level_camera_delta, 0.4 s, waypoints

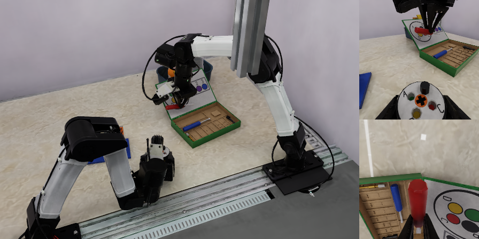R -3 803 1047, -9 99 8, -49 -11 87, 15. L -66 851 838, 13 14 98, 99 0 -13, 56. Camera 909, 0 64 77, 100 1 0

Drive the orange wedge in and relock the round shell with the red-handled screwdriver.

R533524514503497471485 L500500499500500499459
